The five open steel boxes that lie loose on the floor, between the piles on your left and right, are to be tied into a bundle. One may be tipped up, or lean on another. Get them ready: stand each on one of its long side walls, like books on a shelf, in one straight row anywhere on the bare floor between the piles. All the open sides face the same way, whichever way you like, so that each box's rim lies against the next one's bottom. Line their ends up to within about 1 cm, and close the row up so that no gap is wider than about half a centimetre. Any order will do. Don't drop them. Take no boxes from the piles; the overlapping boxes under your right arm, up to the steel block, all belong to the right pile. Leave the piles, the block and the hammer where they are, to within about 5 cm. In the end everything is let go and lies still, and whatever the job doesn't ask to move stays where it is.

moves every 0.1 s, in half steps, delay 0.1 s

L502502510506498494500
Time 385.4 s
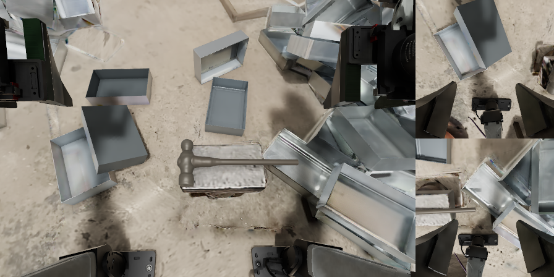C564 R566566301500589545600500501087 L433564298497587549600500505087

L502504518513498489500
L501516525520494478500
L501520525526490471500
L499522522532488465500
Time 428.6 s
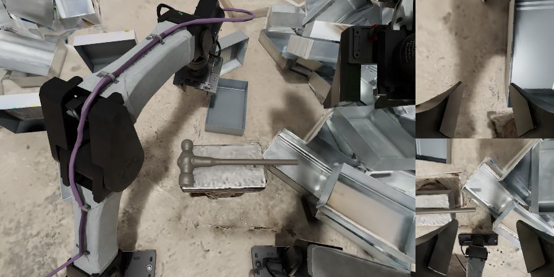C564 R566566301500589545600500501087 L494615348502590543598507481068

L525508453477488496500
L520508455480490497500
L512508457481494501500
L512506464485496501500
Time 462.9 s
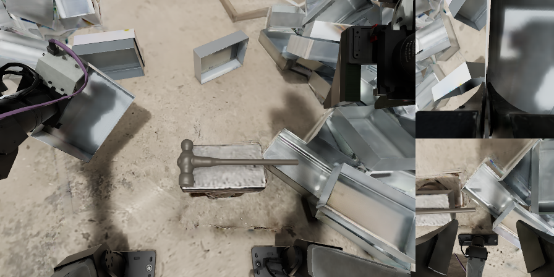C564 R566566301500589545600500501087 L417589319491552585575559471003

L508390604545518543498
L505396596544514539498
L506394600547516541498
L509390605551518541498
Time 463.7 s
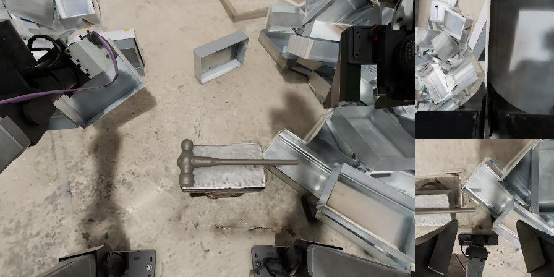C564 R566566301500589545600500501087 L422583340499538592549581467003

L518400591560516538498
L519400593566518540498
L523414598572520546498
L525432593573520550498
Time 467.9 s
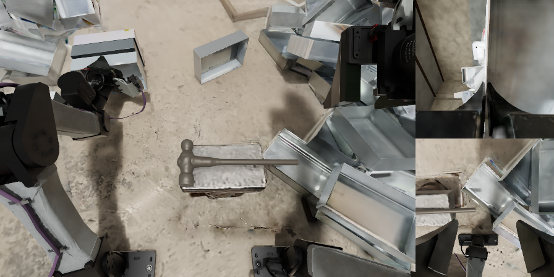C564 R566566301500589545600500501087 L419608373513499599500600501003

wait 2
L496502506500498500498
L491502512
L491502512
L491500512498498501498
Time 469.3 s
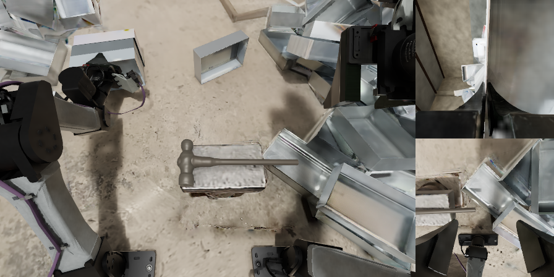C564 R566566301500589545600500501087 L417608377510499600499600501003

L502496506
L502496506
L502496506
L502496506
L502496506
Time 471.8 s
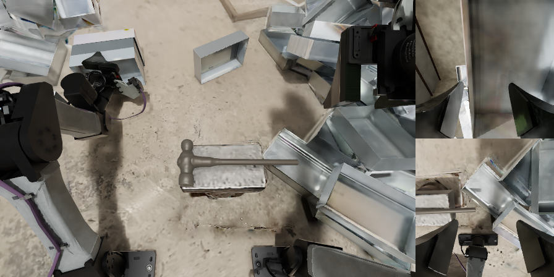C564 R566566301500589545600500501087 L417615373511504599500600496067

L489428417518500504500
L488428413516502503500
L488428413513504502500
L493426439515504501500
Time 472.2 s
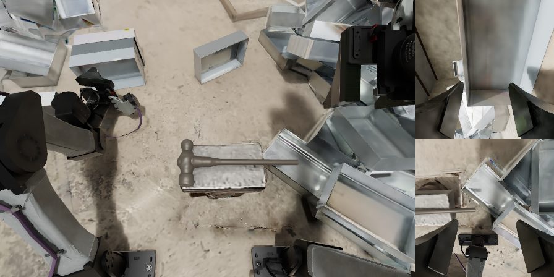C564 R566566301500589545600500501087 L415616361510506599501600494067

L491422440515504501505
L491424435513504500505
L490432425508504499500
L487428422510504498500
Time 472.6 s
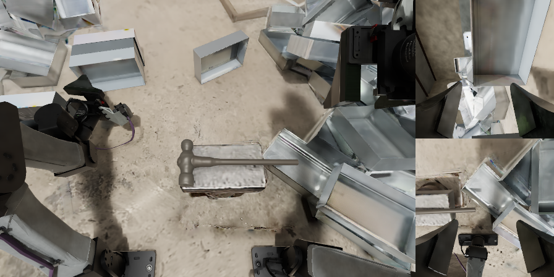C564 R566566301500589545600500501087 L413612347512507599502600493071

L489436423508506497500
L492448424505506496500
L489454423505506496505
L487460422503508497505
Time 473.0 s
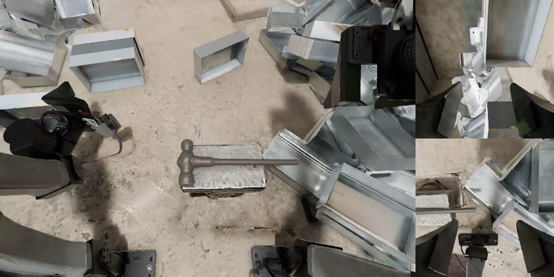C564 R566566301500589545600500501087 L410605335512504599502600496072

L485466424502508495500
L473470431503506497500
L464476436504506499500
L457482441
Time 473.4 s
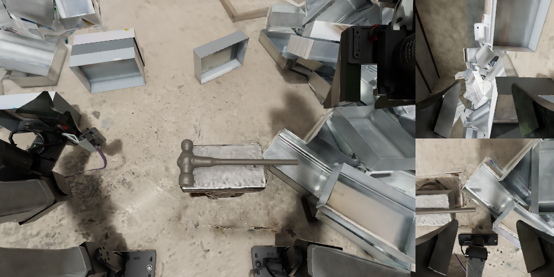C564 R566566301500589545600500501087 L404601322512502599503600498076

L449486453503504501506
L445488465503502503506
L435490475504502505500
L452490490505502507500
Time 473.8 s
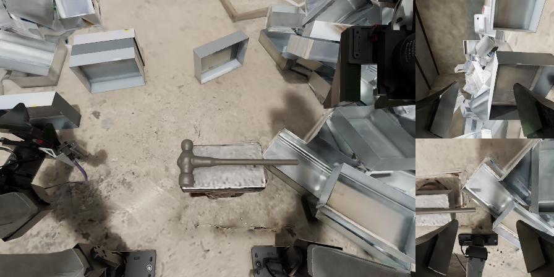C564 R566566301500589545600500501087 L394602314510502600504600497081

L445490496507500508500
L440492498506500511500
L423496498506498511500
L435490496506496511500
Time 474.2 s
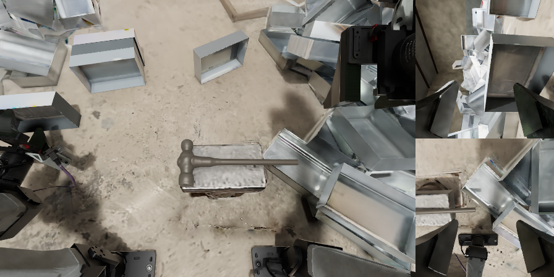C564 R566566301500589545600500501087 L387605312509502600505600498081

L449490499506498511500
L460492500504500511500
L456494501503498509500
L457492499503498509500
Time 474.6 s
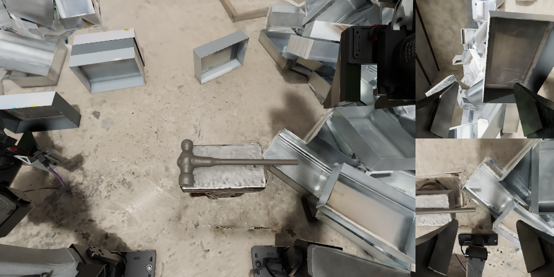C564 R566566301500589545600500501087 L377607311507501600504600498081

L464492500503498509500
L473488501503500509500
L477488502503498508500
L477488502503498508500
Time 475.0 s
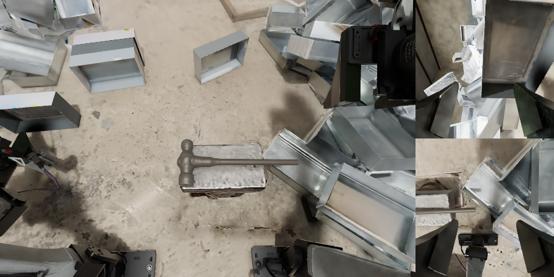C564 R566566301500589545600500501087 L373608311506501600503600499081

L473490501503498508500
L468492501503496508500
L470490500503496508500
L477488500503498508500
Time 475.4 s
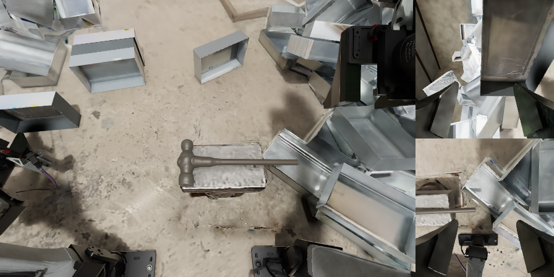C564 R566566301500589545600500501087 L370609311505501600503600499081

L481484501503498508500
L485484501503498508500
L488484502503498508500
L488484502503498508500
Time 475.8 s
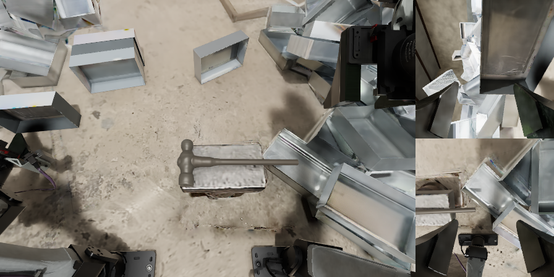C564 R566566301500589545600500501087 L369610310505501600502600499081

L488484502502498506500
L488486502502498506500
L492490501
L496494499
L497498499
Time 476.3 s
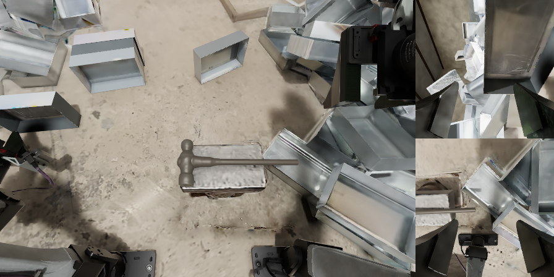C564 R566566301500589545600500501087 L368608311505500600500600500081

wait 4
L494500513499496498500
L492500526
L492500548499494498500
L496506565499494496500
L503516573497496492500
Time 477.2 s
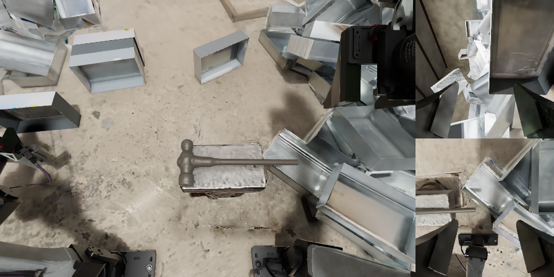C564 R566566301500589545600500501087 L366605314503498600496600502081

L503526567494496489500
L497530550493496488500
L498528541494496489500
L498528537494496489500
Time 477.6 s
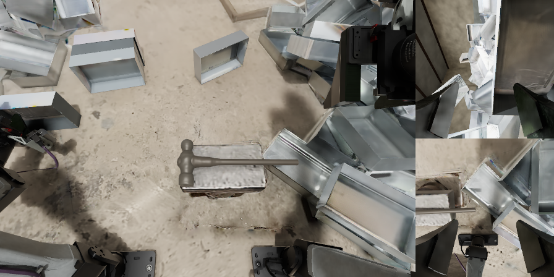C564 R566566301500589545600500501087 L367604323503498600496600502081

L502528535495498491500
L503526533495500491500
L503526525495500491500
L506524521495500491500
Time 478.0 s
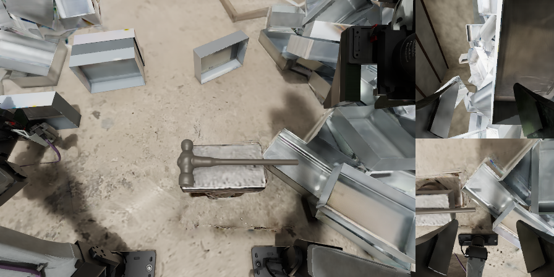C564 R566566301500589545600500501087 L367605328503498600496600502081

L508524523495500493500
L510522526495502493500
L509522524495502493500
L505522519495500493500
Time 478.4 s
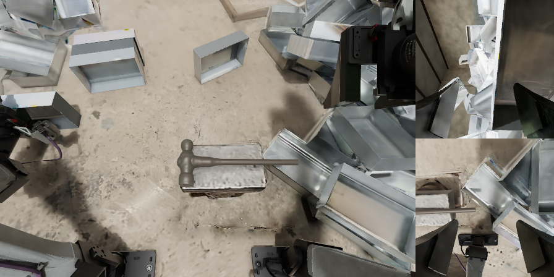C564 R566566301500589545600500501087 L368604330504498600496600502081

L505524513495500493500
L504526511495500491500
L504526511495500491500
L504524511495500493500
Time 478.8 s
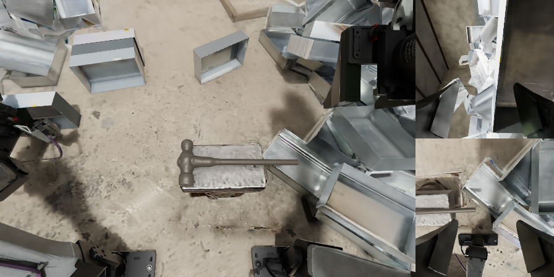C564 R566566301500589545600500501087 L368605330504498600496600502081

L505522509495500493500
L502512506
L501504502
hold
